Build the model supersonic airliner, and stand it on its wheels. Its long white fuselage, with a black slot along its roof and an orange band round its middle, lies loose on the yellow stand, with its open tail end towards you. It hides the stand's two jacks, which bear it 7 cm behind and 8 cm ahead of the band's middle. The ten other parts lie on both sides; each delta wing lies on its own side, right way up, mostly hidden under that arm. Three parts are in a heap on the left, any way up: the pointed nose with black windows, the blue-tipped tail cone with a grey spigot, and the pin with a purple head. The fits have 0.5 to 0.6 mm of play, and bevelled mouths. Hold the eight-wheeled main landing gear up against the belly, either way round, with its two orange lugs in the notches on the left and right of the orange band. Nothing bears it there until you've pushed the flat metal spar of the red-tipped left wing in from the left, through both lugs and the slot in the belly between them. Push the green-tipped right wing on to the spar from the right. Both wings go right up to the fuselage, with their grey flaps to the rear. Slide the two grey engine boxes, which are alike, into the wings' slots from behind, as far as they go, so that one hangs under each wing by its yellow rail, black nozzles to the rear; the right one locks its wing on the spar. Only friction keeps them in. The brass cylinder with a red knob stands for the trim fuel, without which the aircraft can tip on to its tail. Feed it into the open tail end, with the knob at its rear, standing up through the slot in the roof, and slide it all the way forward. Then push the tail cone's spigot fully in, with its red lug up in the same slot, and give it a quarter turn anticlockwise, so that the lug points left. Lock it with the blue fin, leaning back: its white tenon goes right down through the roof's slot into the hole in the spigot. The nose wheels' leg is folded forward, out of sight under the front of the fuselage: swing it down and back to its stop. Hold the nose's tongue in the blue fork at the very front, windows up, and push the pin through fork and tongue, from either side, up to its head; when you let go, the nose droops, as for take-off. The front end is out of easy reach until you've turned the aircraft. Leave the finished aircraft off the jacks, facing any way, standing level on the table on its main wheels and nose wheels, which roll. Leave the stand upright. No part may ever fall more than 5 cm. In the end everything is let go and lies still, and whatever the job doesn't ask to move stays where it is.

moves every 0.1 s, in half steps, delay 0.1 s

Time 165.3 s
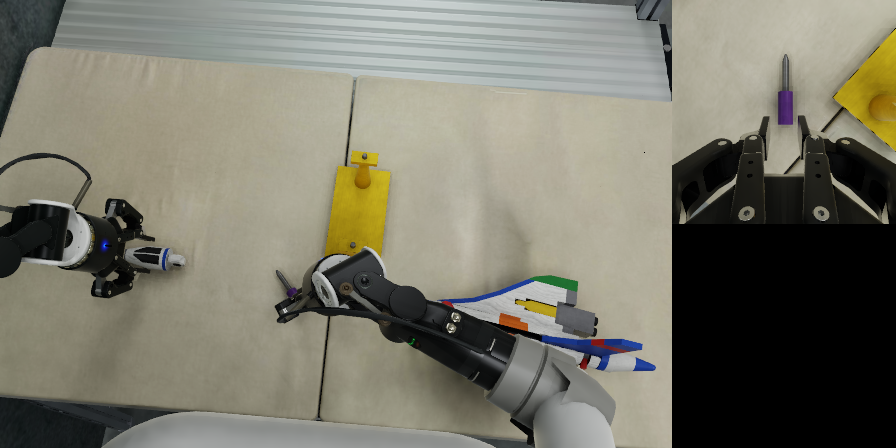C567 R488728315469594516583518554028e559675269 L428728331528593524487529405046e382648271

Le501526486
Le506552473
L501508492e511566467
L499508492e517570466
L493516485e525574466
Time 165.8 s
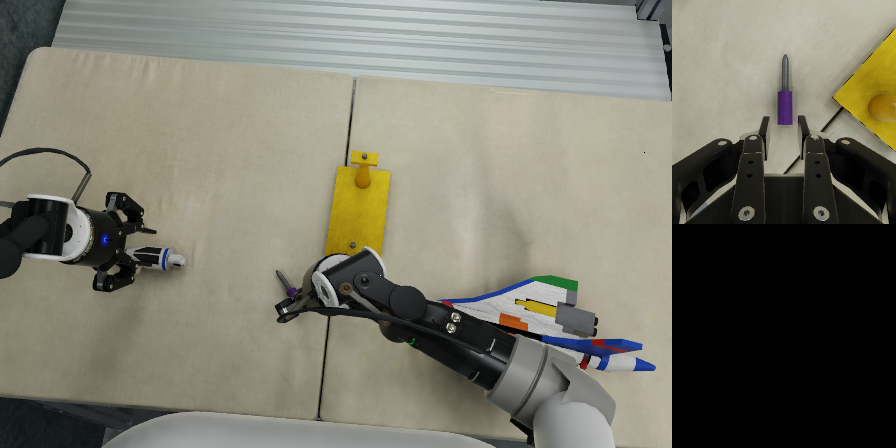C567 R488728315469594516583518554028e559675269 L430725334529592527488531406046e383655267

L486526475492500505500e524566468
L484528473493500507500
L482518481495500506500
L485508489
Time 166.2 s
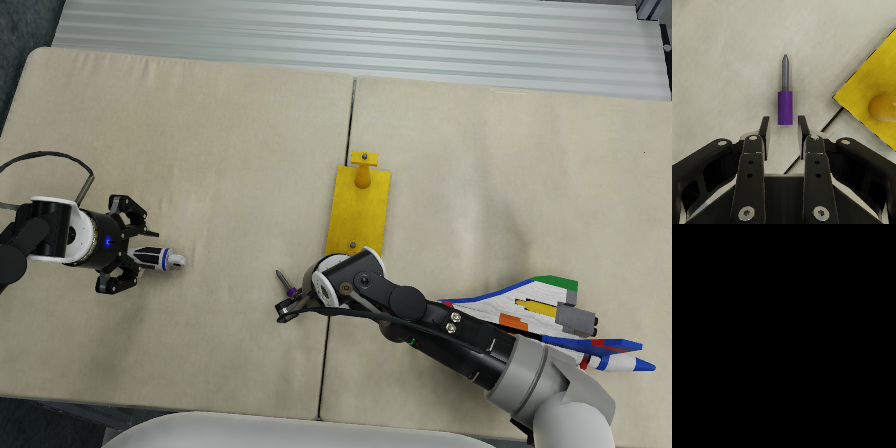C567 R488728315469594516583518554028e559675269 L430727332529592525488529405046e386662264

L490504495
L492498503
L495494506
L496496504
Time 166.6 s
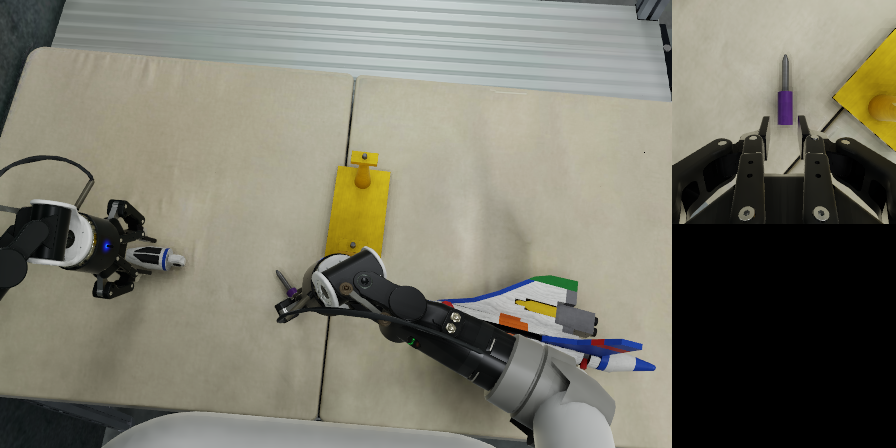C567 R488728315469594516583518554028e559675269 L429728331528593524487528405046e386664263

hold
hold
hold
R498510500 L502510502
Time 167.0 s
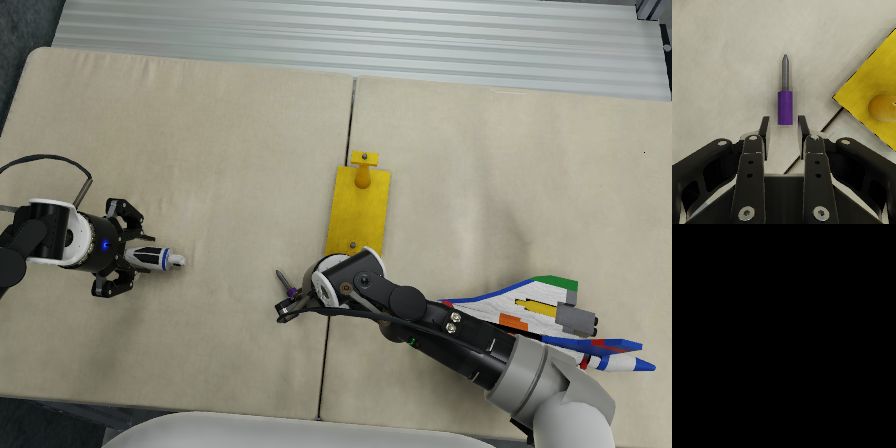C567 R488728315469594516583518554028e559675269 L429728331528593524487528405046e387665263

R496520502 L504520504498498502500
R492532503 L508532505498496502500
R488538503 L511536509498496504500e512492523
R488534501 L512532505e506484526
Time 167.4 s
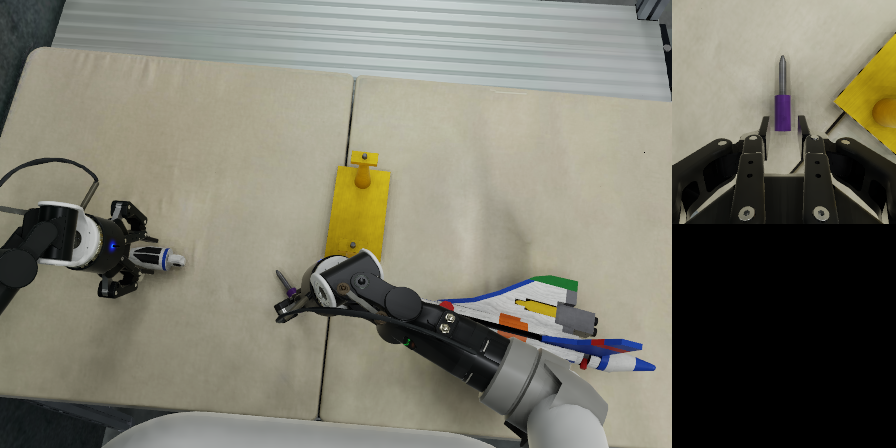C567 R487733316469594517583518553028e557676268 L429733332525594523489527404046e389666264

R490528501 L503520512
R494522500 L501514510
R496516498 L506512504
R498508500 L504506502e499486512
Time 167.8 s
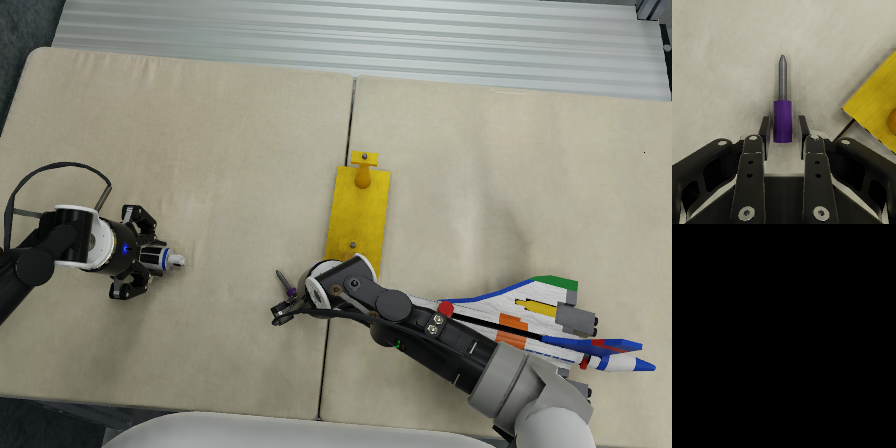C567 R486738316469594516583518553028e554677267 L430738333524594523489526404046e390665268

R498502498 Le497484510
R498500498502500500472 L494498502500500502460
R498500498502500500472 L496498502500500500460
R500500498500498500483 L498498500500500500464
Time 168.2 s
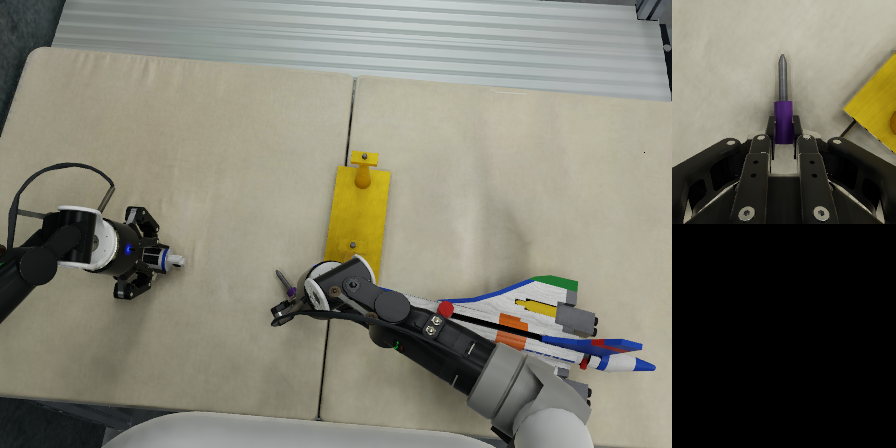C567 R485739316470594517583517553018e554677267 L431738333525594523489526404036e390664269

R500500500500498500483 L498498500500500500465
R500500500500500500483 L498498500500500500465
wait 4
R502480498500502502490 L506488500
R505460494500504504490 L512474497
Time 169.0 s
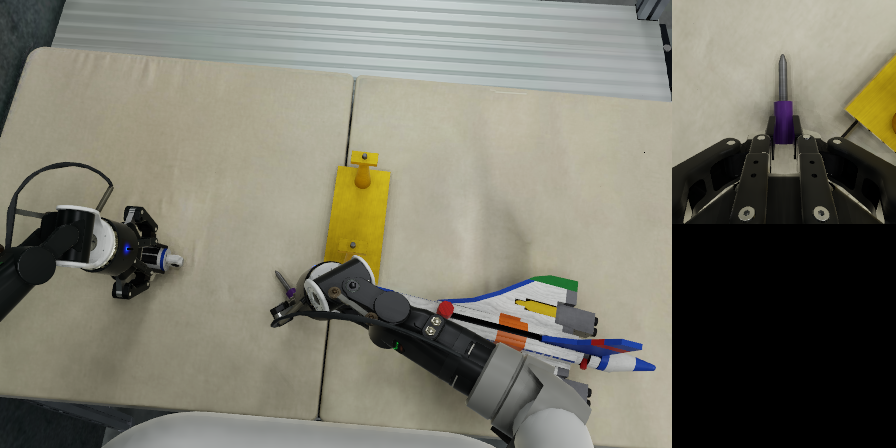C567 R485738316469594517583518553018e555678267 L431738333524594523489526404036e390663269

R513444487501514510490 L532468495502502500490
R520438480501522516490 L549472490e499484514
R515464483499512510490 L540484493500504498490e499480516
R516482481499514510490 L536484495
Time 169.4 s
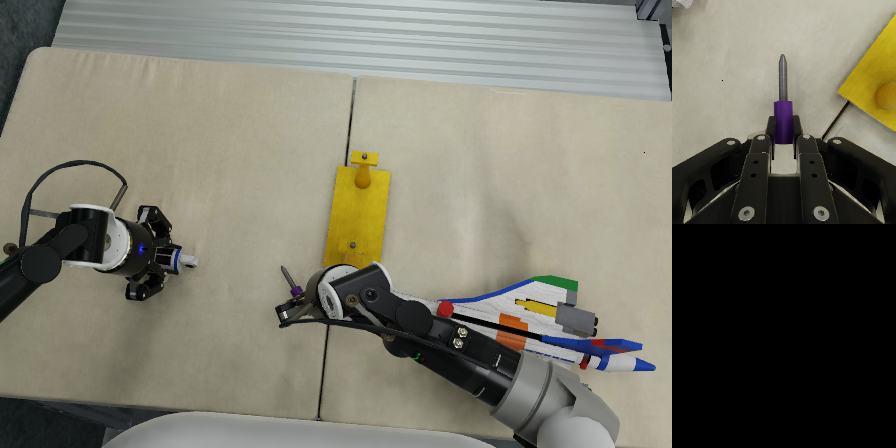C567 R488728313465591521586523545018e561678264 L438733331525594522488526404036e389662270

R518478476501522516490 L554482492502504500490
R520484476499518514490 L559488487502506498490
R520490476499518514490 L559490485
R520488474499522516490 L567488485502504500490e520500518
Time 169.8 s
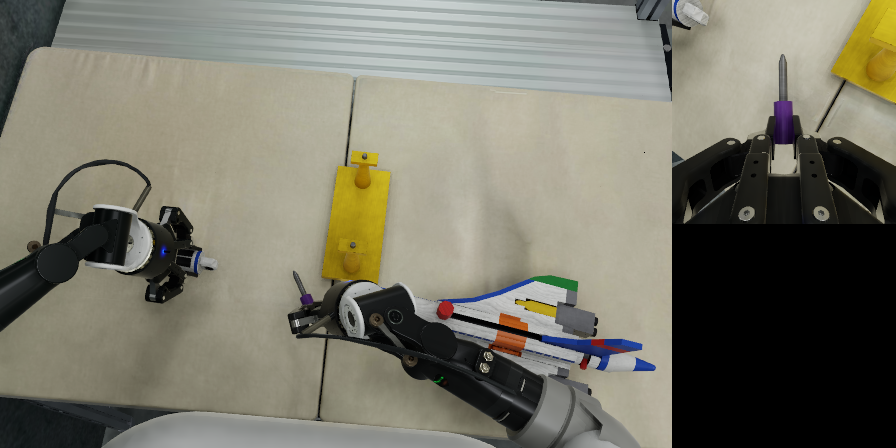C567 R491724309459588526589532534018e567681257 L447730329525594522486527405036e391661272

R520492472499518514490 L565490485502506498490e520498520
R520492474499518514490 L561486489502506498490
R522494472499522516490 L567486487
R520496474499520514490e504526429 L565488485502504498490
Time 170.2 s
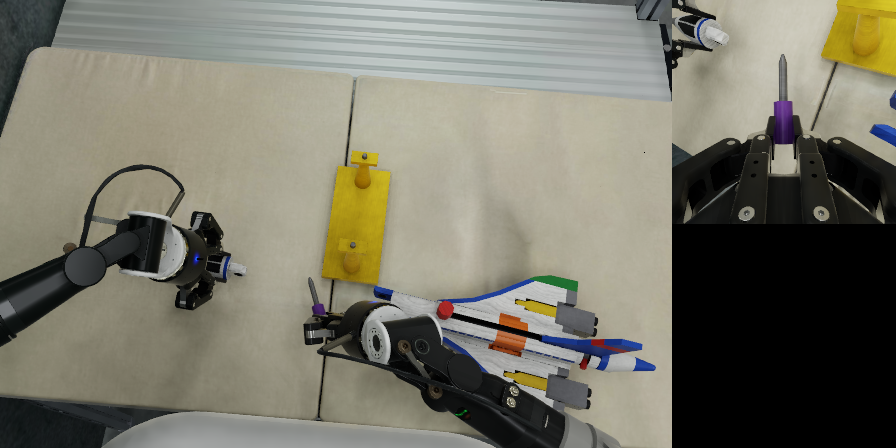C567 R495721304454583532589541521018e571685247 L459728326526594522483527405036e396662275

R520498472499518514490e500526424 L565488485502506498490
R518494468499520518490 L569488482502506498490
R518496472499518516490 L563488485
R522500474497520514490 L563488485500504498490
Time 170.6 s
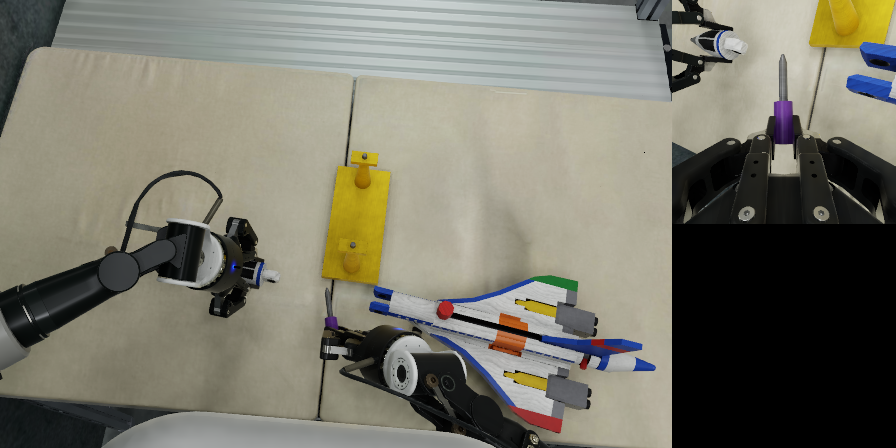C567 R499720299450577540586551509017e572690232 L472726323528593523481529406036e402665278

R524498472497522516490e487514413 L569488482500506500490e540494529
R520500472499520514490e481512417 L565488485502506498490e536488529
R516502469497520516490 L561484489504506498490
R520500472499520518490 L563486487
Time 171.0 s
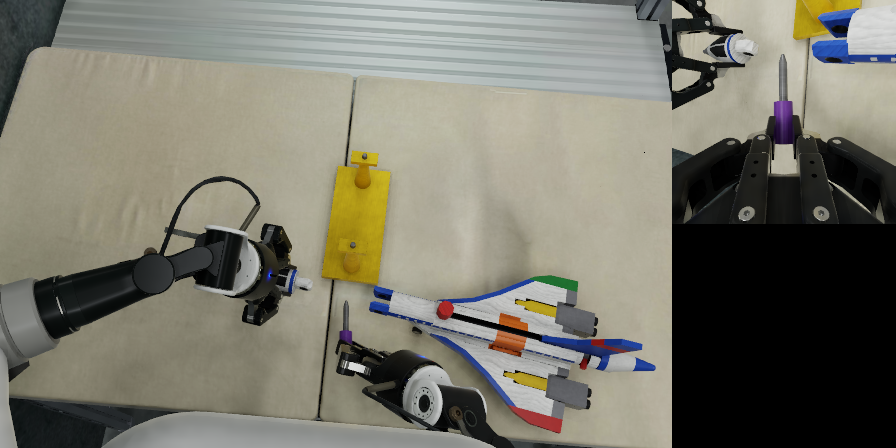C567 R504719294448572547580560497017e571692218 L484724320529593522478529407036e409665283

R518502474499518514490 L561488483
R516506479499516510490e477498438 L549492488500504500490e534486523
R513504487499514510490e476498448 L539496491e528478526
R509504489499512508490 L532492497
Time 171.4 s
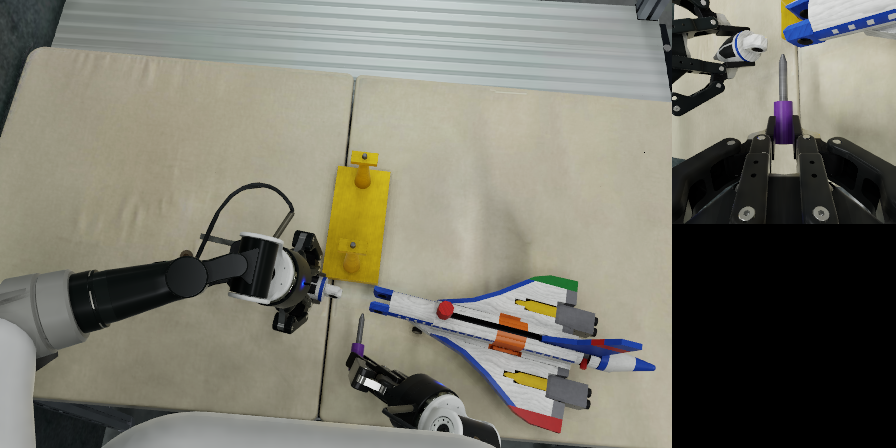C567 R508720290448567553573567487017e568692205 L494722316530593521476529407036e416664286

R507500493500508506490 L528494496
R507500493500506506490 L522498494
R506500498 L514498497500502498490e507476517
R504500502 L514500497e508470519
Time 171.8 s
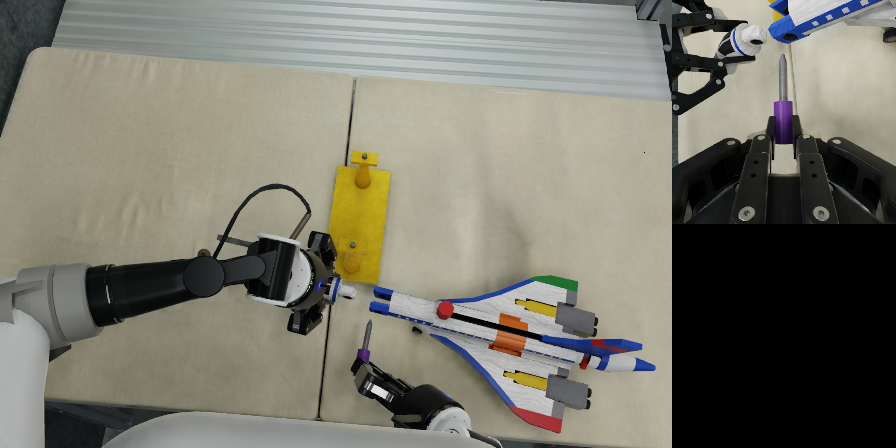C567 R509720288448565556570570483017e566691200 L499721315530593521476529407036e420663288

R504500506500502502490 L510496505
R505500508e490502495 L516498499
R505500508500504502490 L518500497
R502500504 L512500497e511480513
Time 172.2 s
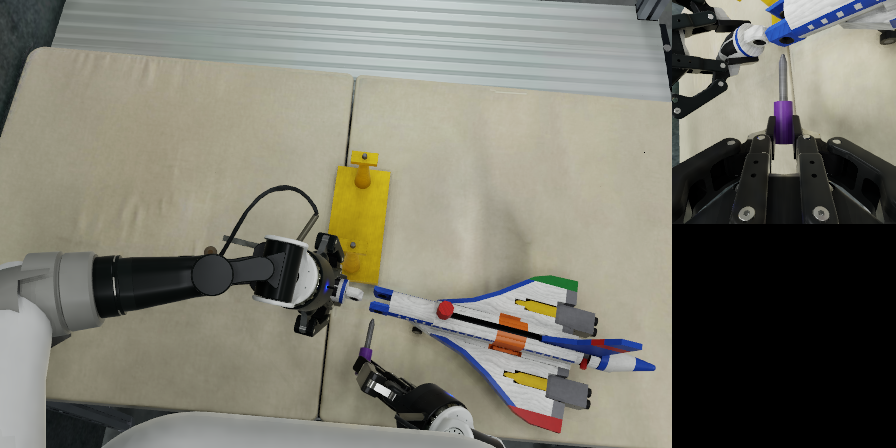C567 R510720289448564556569571482017e565691199 L502721315531593521475529408036e422659291

L506500498e505480512
L500494504
hold
hold
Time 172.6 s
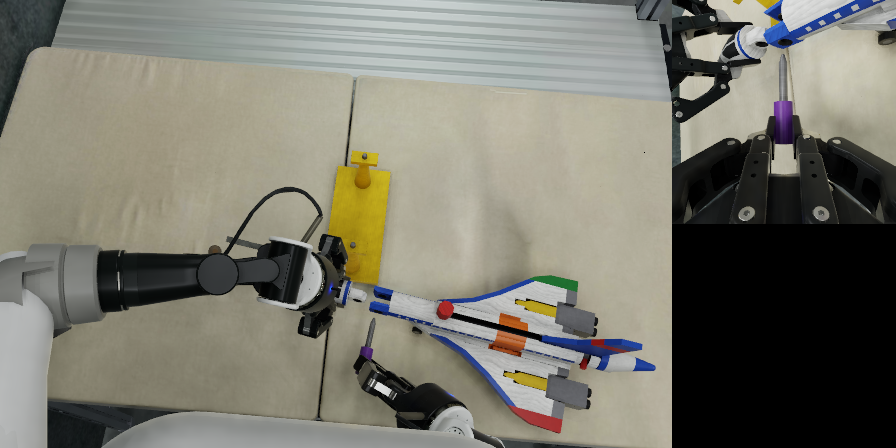C567 R510720289448564557568571482017e564691199 L502721315531593521475529408036e423657292

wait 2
R502500506 L502500500
R503498512 L504500500498500500490
R503498516 L506500500496498500490
R503498516 L506500500496498500490e511478513
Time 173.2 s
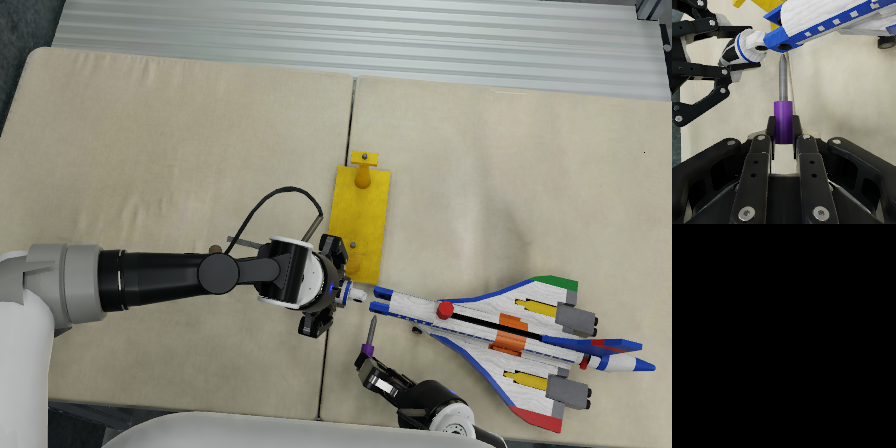C567 R510720291448564557568571482017e564691199 L503721315530593521476528407036e423657292

R503498510 L506500500e509474515
R503498510 L502496504500502502490
R503500512 L504498500496500502490
R503500510
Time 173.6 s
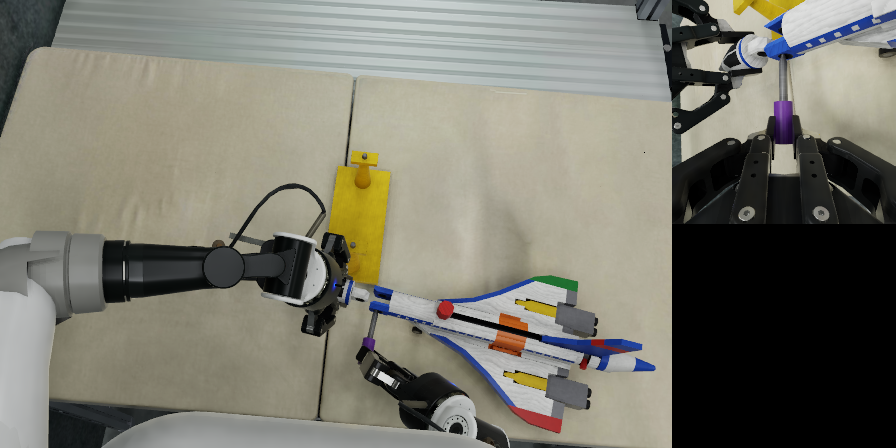C567 R511720293448564557568571482017e564692201 L503721315530594519476526406036e425654294

hold
hold
hold
L504500500500502500509
L506500500
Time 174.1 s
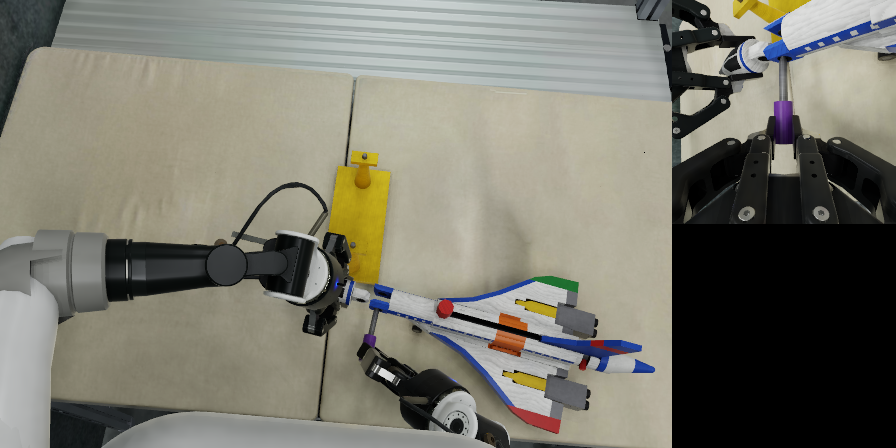C567 R511720294448564557568571482017e564692202 L504721315529594518476525406036e426654294

L508500497498500500500
L512500495496500500500
L512500497e515480511
L514498497e515478511
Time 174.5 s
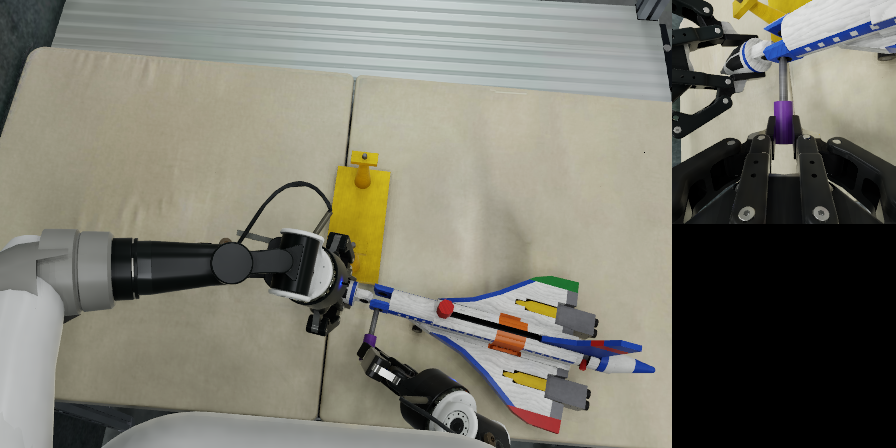C567 R511720294449564557568571482017e564692202 L505722314529594517476524406036e427653295

L514496497506502498500
L514500495510500497500
Re498500496 L507502493e500512494
L507502491498502500500
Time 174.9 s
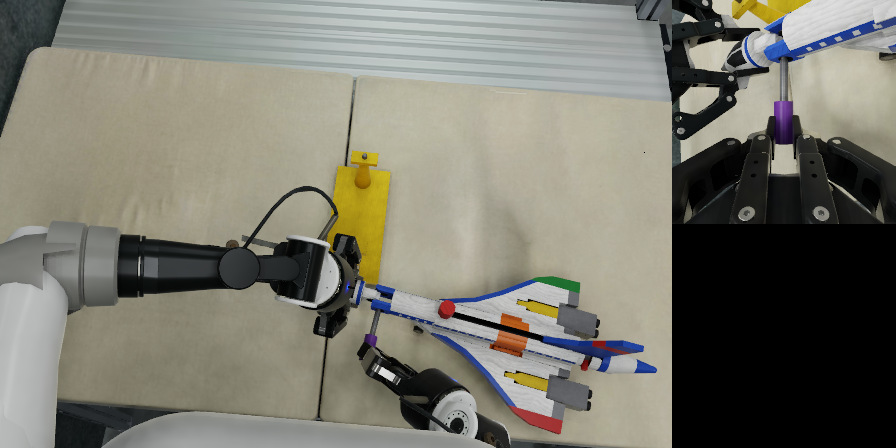C567 R511720294448564557568571482017e564692202 L507721314530593521477528407036e429652296

Re500500496 L505502494e502514494
L508502495
Re500500496 L504504498e504508498
L508502497498500500500
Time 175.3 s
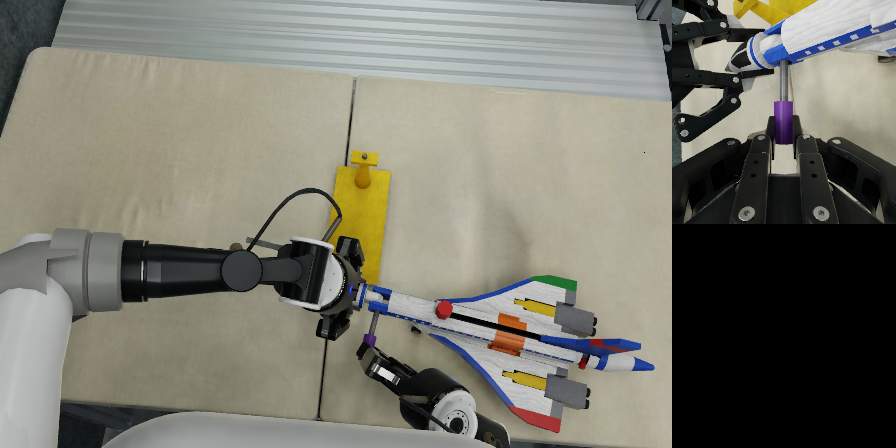C567 R511720294448564557568571482017e564692202 L508721313530593520476527407036e429654295

Re500500496 L506500498e506512496
L510500495
Re502500498 L506502496e505514494
L508502497
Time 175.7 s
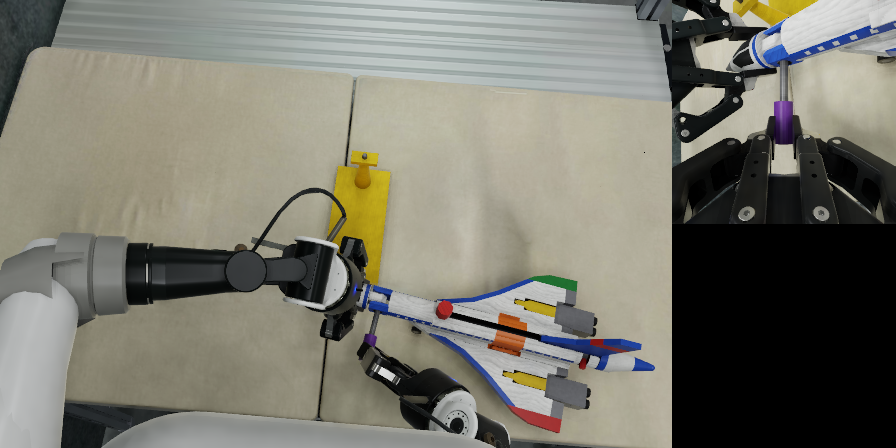C567 R511720294448564557568571482017e564692202 L510721313530594519476527407036e430655294

Re502500498 L506502498e506508496
L508502497
L506502498
L504500496
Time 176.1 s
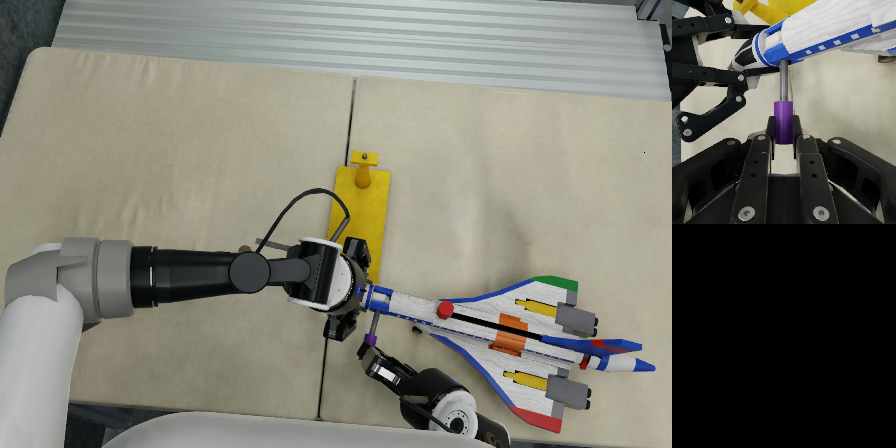C567 R511720294449564557568571482017e564692202 L511721313529594519476527407036e431657294

L502500496
L504500498
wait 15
R500500506
R503498512
R505498512
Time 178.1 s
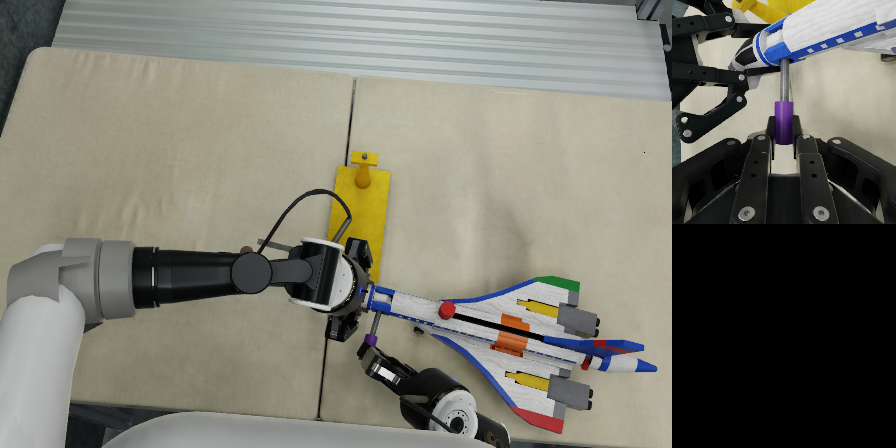C567 R511721294448564556568571481017e564692203 L511721313530594519476527407036e432657293

R507496513
R507496517
R508496519
R508496519
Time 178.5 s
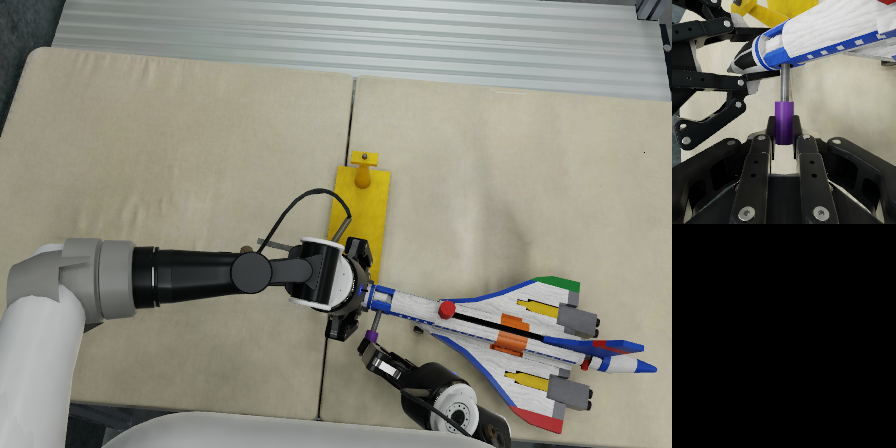C567 R512721296448565556568571481017e564693205 L511721313530594519476527407036e432657293

R507496517
R507496517
R510494519
R512494523
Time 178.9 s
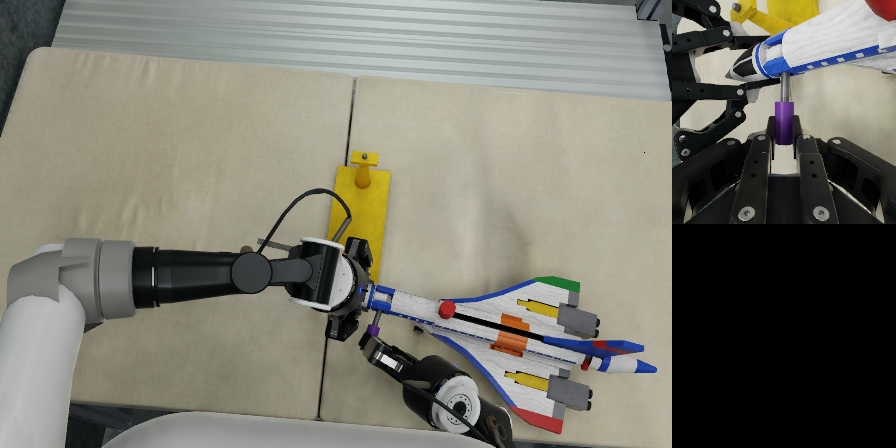C567 R512721297447565555568571481017e564693207 L511721313530594519476527407036e432657293

R512494523 L500500496
R500500500500500500490 L500502494
R500500500 L499502492
L499502492
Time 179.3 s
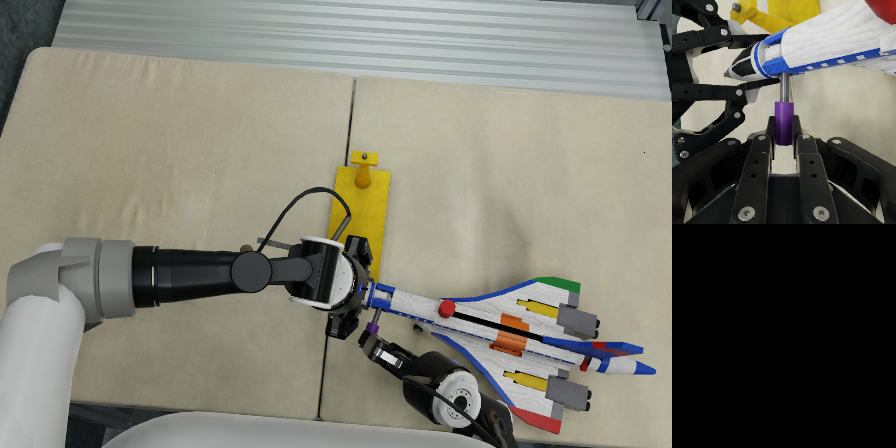C567 R512721298447565554568571481017e564693208 L511721314530593520477527407036e432657294

R502498504 L500502494
R502498504 L500502494
R505498510 L500502496
R507496515500500500490 L500502496
R510494519 L500502494
R512492523504500500490 L502500494
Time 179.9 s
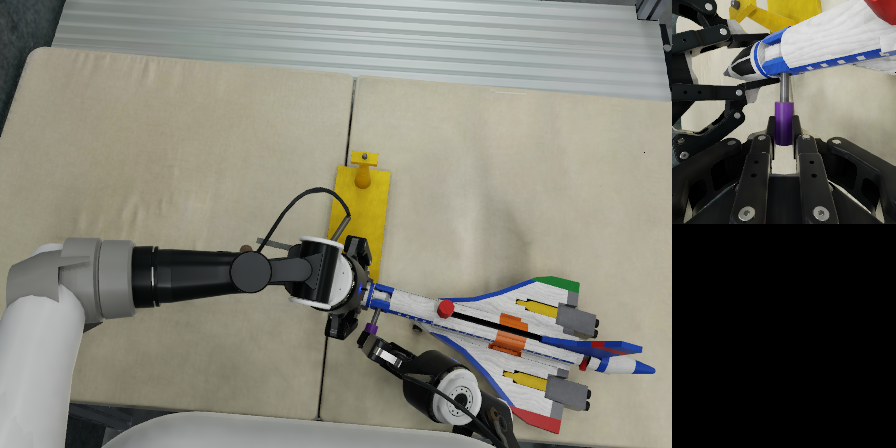C567 R511721298445565552567571481017e565693209 L511721314529594520477527407036e431657293

R514492523 L501500492
R516492525 L503502490
R518492529 L503502490
R520492528506502498490 L503502488
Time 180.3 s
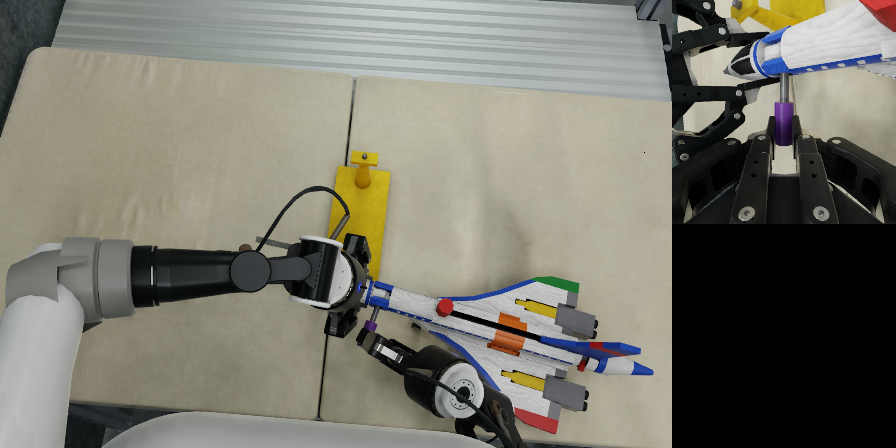C567 R511721299443565551567572482017e565693210 L511721315529593521477528407037e431657294

R500500500500500500490 L503502486494504500500
R500500500500500500490 L503504484494504500500
R502498506 L503502488
R505496508 L505502490
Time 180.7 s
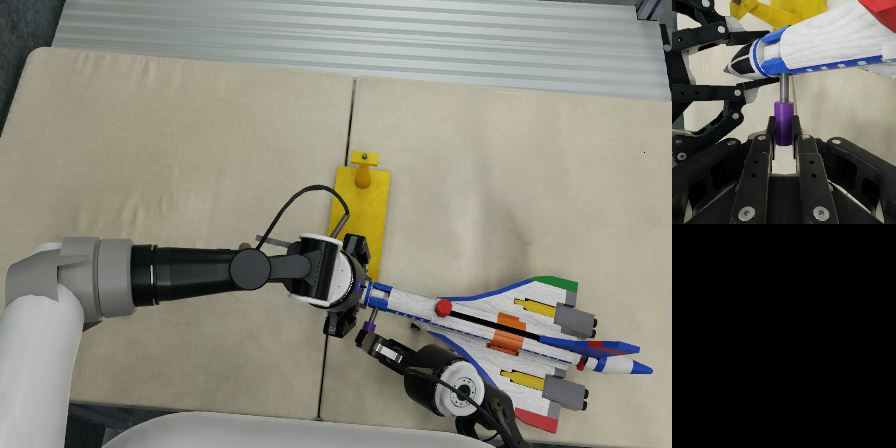C567 R510722298442565549567572482017e565693211 L510721314529594519477526406037e431657294

R505496508 L505500490
R505496508 L505500490
R507494513500500500490 L505502490
R509492517496496500490 L505502492
R514492523494496498490 L505500492
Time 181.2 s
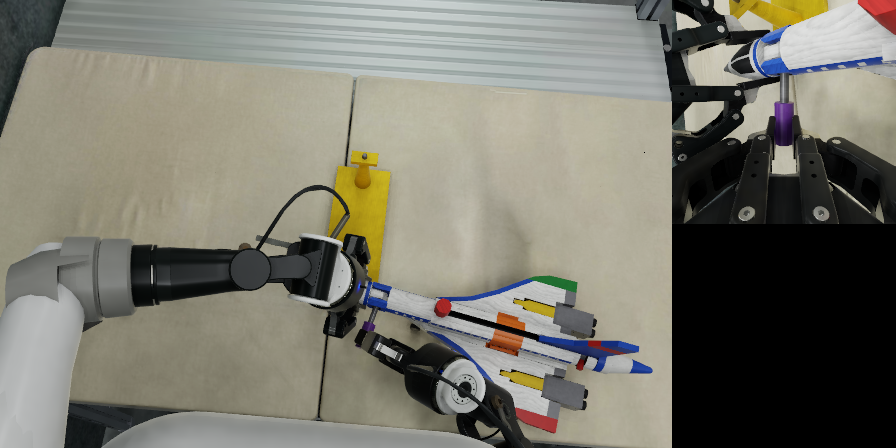C567 R510722299441566547567572482017e566693212 L510721314529594519477526406037e431657294

R518490527496496498490 L505500490
R521488530498498498490 L505500488
R521486532498500496490 L505502488
R521488532 L505502486
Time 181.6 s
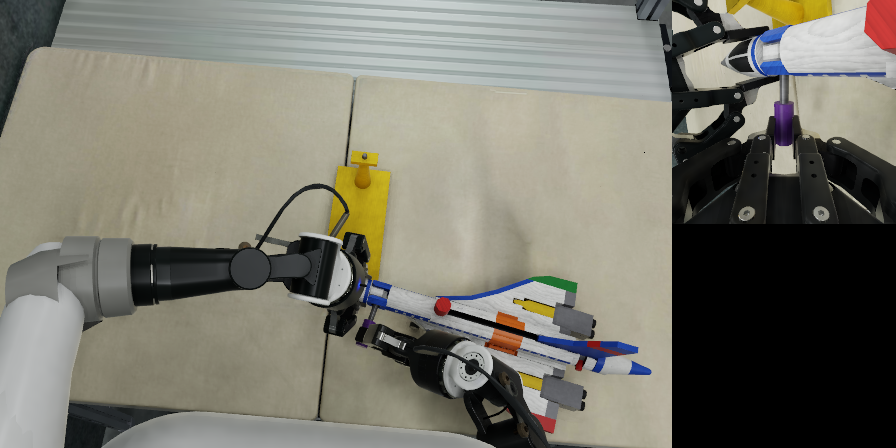C567 R510721299437568537567572481017e568693218 L510721315529594520477527406037e431656294

R521490534504504498490 L505504484
R521492534504504498490 L505504484
R523492536506506496490 L505504482
R523492536508508495490 L505504482
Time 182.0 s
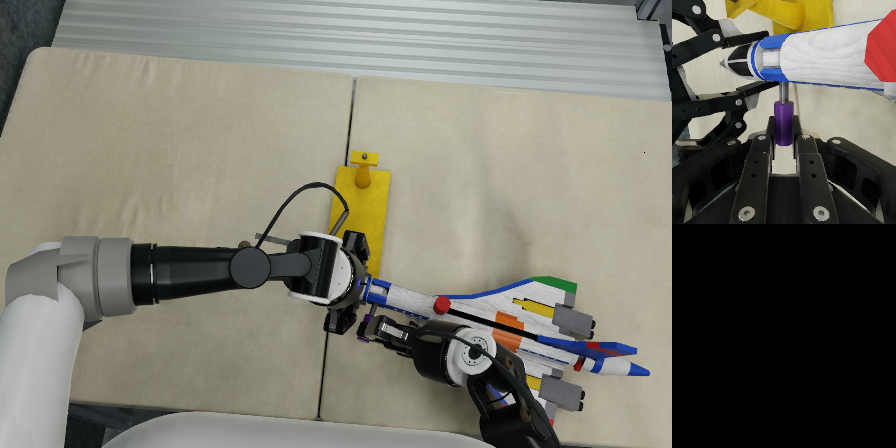C567 R511721301436569534567572480017e569692222 L510721316529594521478528407037e431656294

R500500500500500500490 L504504480
R500500500 L506504479
R502500504 L505504482
R505496508 L505502488
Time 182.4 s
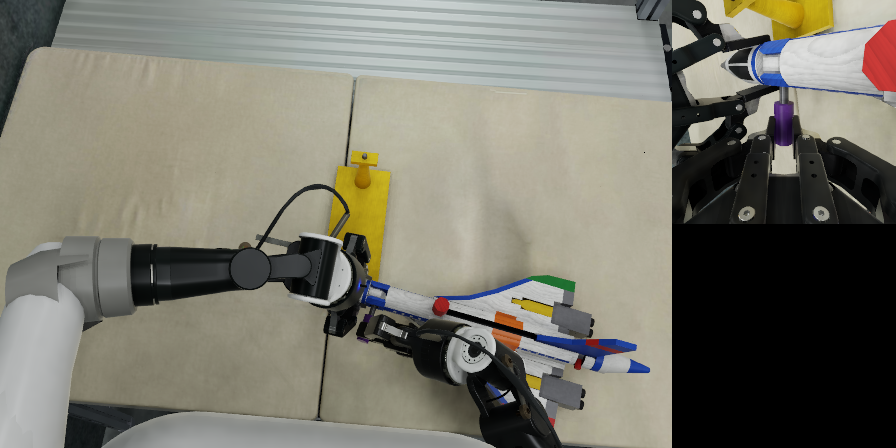C567 R510721301436569533567571480017e569692222 L510721314529594520477527406037e431656294

R505496508 L505502488
R505496514 L503502490
R507494517504504498490 L503502490
R510492523506506498490 L505502488
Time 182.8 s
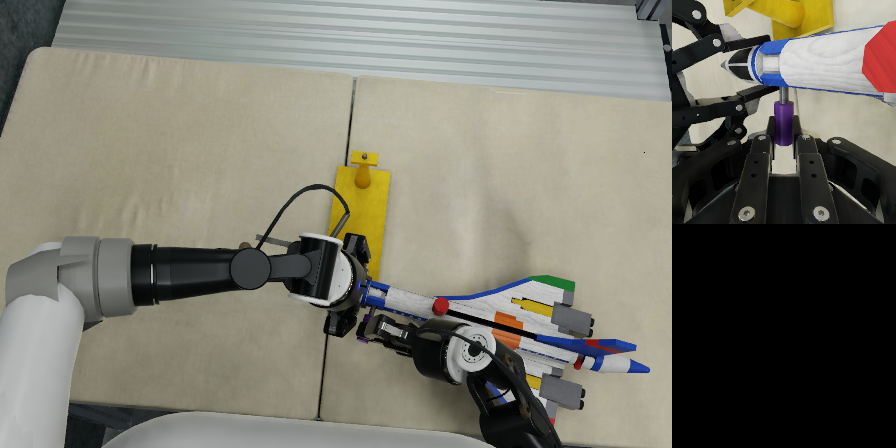C567 R510721301436569533567571480017e569692223 L510721314529594520477527406037e431656294

R512490527508506497490 L505502488
R512490529508506497490 L505502488
R515492531508506497490 L505504486
R515492533508506497490 L505504484
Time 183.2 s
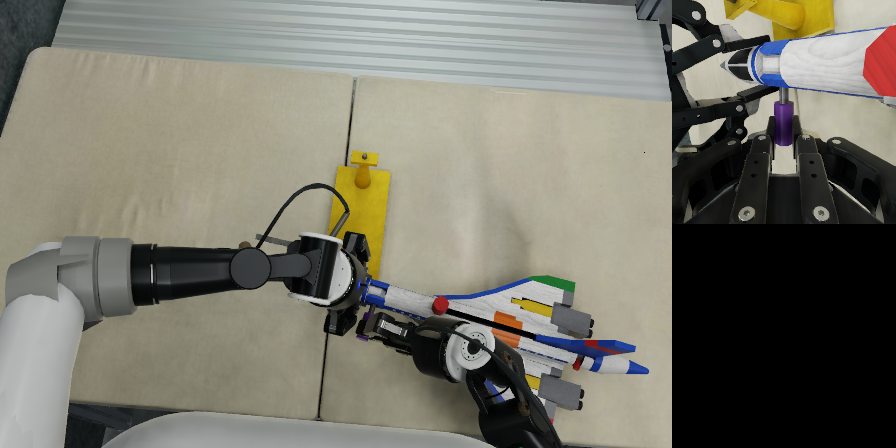C567 R510721302436569533567571480017e569692223 L510721315529594520477527407037e431656294

R517490533508506497490 L505504484
R517490531508506497490 L505504482
R516490527508506497490 L507504481
R516490527506506498490 L506504479
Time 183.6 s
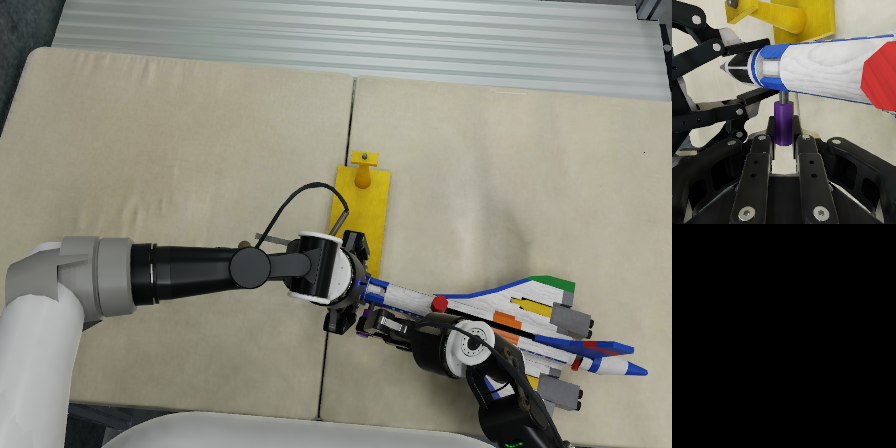C567 R510721303436569533567571481017e569692224 L510721316528594521478528407037e431656294

R516490525506506498490 L506504479
R516490525508508497490 L506504479
R516490525508508497490 L506504479
R516492525508506497490 L506504479
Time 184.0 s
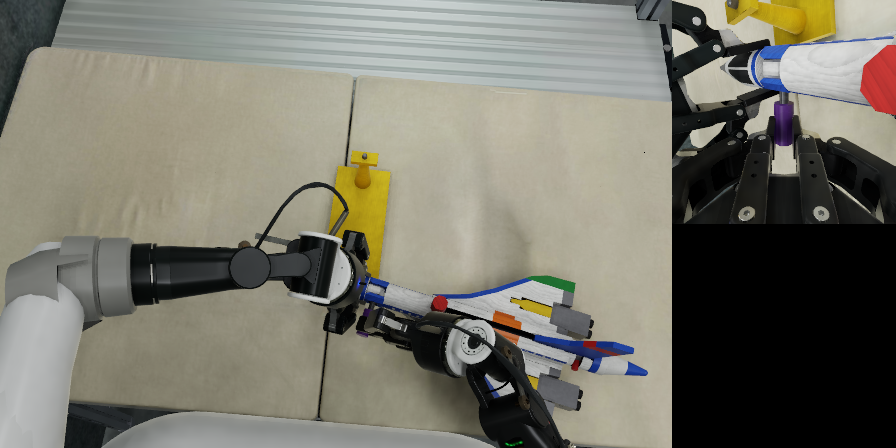C567 R510721303436569533567571480017e569692225 L510721316528594521478528407037e431656294

R516492525508506497490 L506504479
R516490525506506498490 L506504479
R516490525506508498490 L506504479496504498500
R516490525508508497490e492502503 L506504479
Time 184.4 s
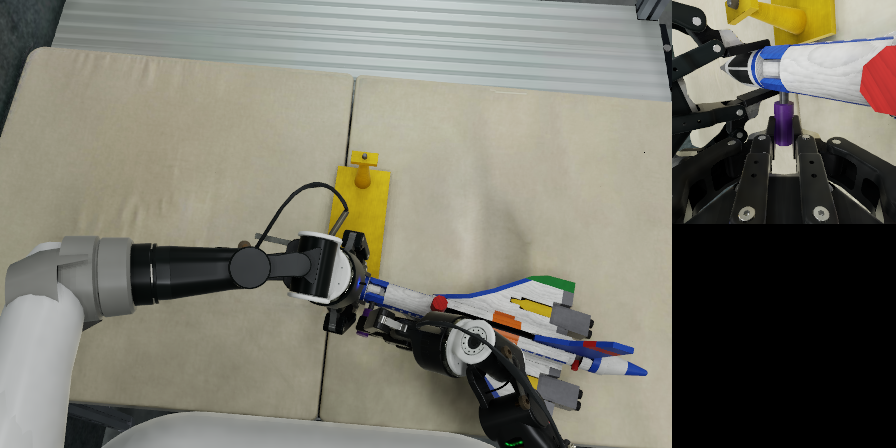C567 R510721303436569533567572480017e569692225 L510721316528594521478528407037e431656294

R516492525508506497490 L506504479496504498500
R516492523508506497490 L506504477494504498500
R516492523506506498490 L506504477494504498500
R516492523506506498490 L506504479496504498500
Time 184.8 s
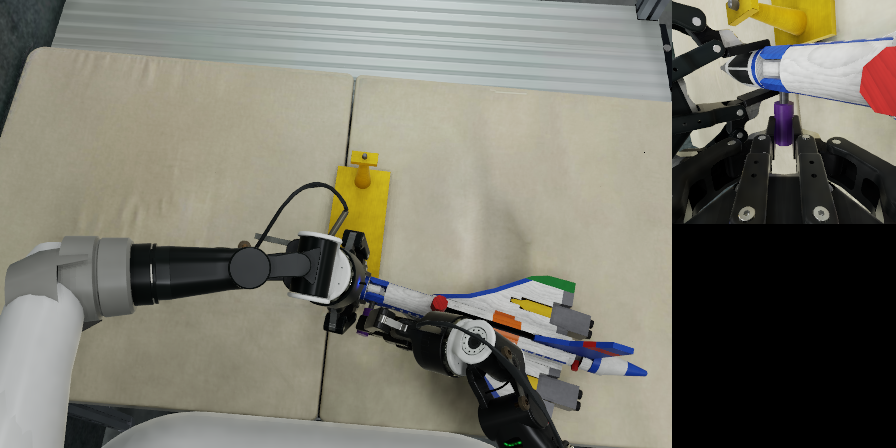C567 R510721303436569533567572481017e568693224 L510721316529593521478528407037e431656294

R516492523506506498490 L506504479496504500500
R516492523506508498490 L506504479496504500500
R516492523508508497490 L506504477494504498500
R516492523508506497490 L506504477494506498500
R516492523506506496490 L506504479496506498500
R516492523506506496490 L506504479496504500500
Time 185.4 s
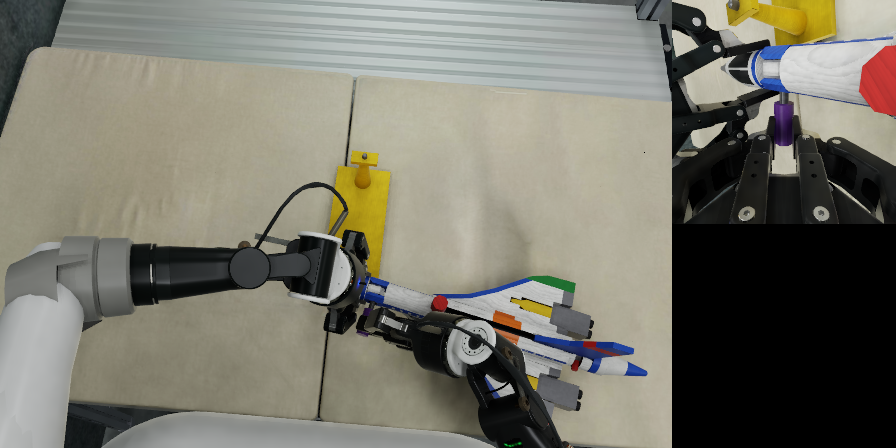C567 R510721303436569533567572480017e568693224 L510721316529593521478528407037e431656294

R514492523508506497490 L506506479496504500500
R514492523508506497490 L506506477494504500500
R516492523506506498490 L506506477494504498500
R516492523506506498490 L506506477494506498500
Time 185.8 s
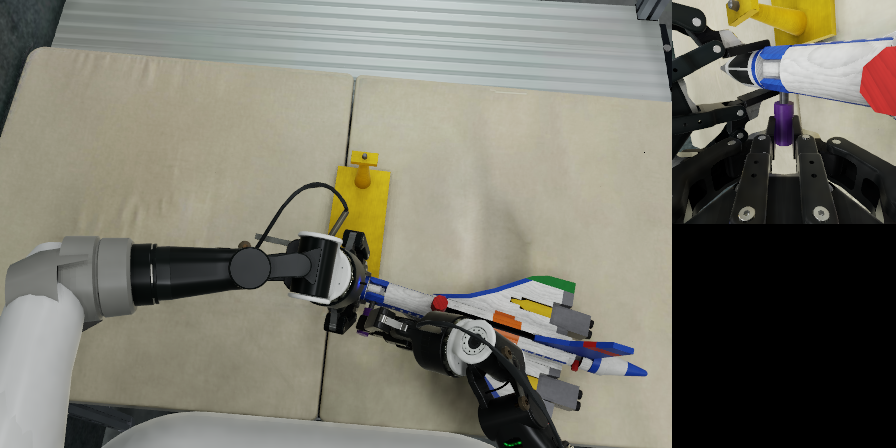C567 R510721303436569533567572481017e568693224 L510721316529593521478528407037e431656294

R514494521506506498490 L505504482496504500500
R512494519506506498490 L503504484
R509494515504504498490 L503504488
R509496513 L501502490498502500500
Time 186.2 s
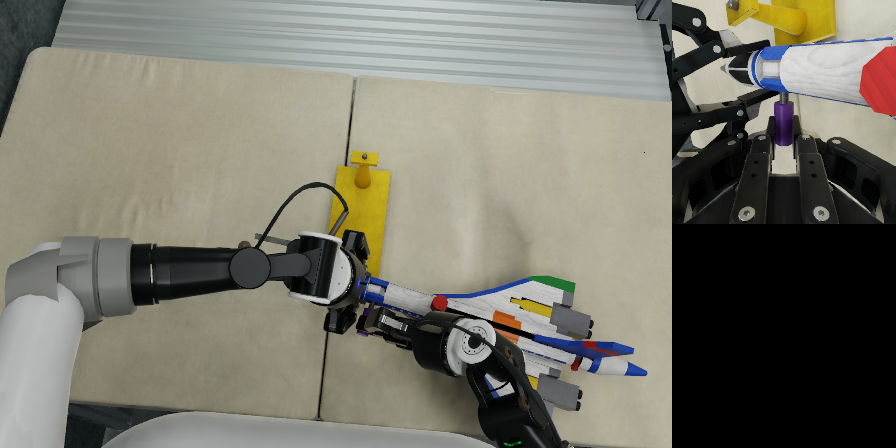C567 R510721303436569533567572480017e568693224 L510721316529593521478528407037e431656294

R507496511 L501502492
R507496509504502498490 L500502494
R507496509 L500502494
R507496511 L500502494
